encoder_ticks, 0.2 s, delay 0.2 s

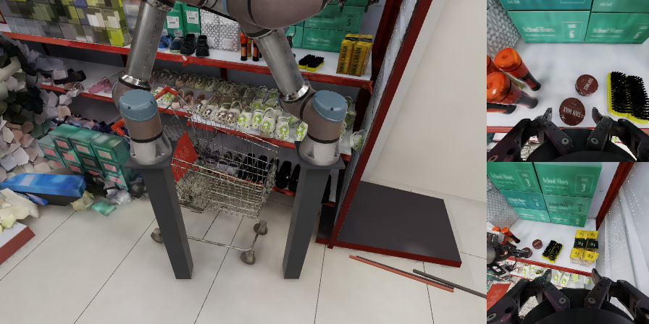R joints 35 -123 110 -99 -69 -220, 378 -461 286, 49 -8 -87, -17 -99 0, 87. L joints 32 -62 85 -135 -74 -214, 574 -201 60, 43 -16 -89, -34 -94 0, 87. Camera -799 -27 492, 77 0 -64, 0 -100 1
2446,643,3301,921,1263,-457,87,2415,1337,3019,508,1210,-382,87

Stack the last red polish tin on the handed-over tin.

2446,643,3301,921,1263,-457,88,2401,1207,3013,691,1182,-410,88
